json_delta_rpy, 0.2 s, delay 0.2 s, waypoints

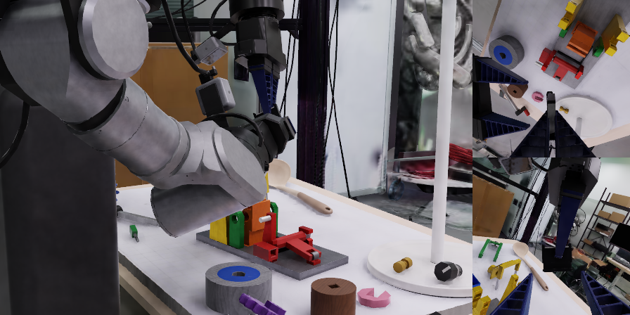R 261 -28 214, 63 76 15, 65 -63 43, 55. L 292 8 229, -12 -32 -94, 76 58 -29, 8. Camera -261 -909 385, 47 86 -21, 88 -48 0

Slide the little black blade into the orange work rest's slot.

{"right": {"position": {"x": -6.0, "y": -7.0, "z": -0.5}, "rotation": {"roll": -1.6, "pitch": 1.3, "yaw": -1.1}, "grip": 0.54}, "left": {"position": {"x": 0.9, "y": -0.3, "z": -2.0}, "rotation": {"roll": 0.8, "pitch": -0.4, "yaw": 0.1}, "grip": 0.00}}
